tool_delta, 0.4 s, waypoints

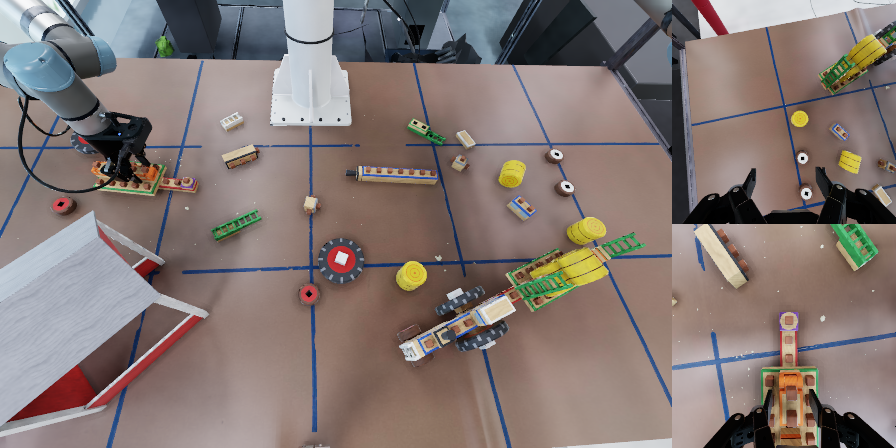R -491 641 443, 1 100 -1, -10 -1 -100, 56. L 791 443 388, 1 99 -10, -99 3 16, 87. Camera 700, 4 90 42, 100 -5 0

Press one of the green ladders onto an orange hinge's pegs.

R529515466500500494499 L500500500500500500501
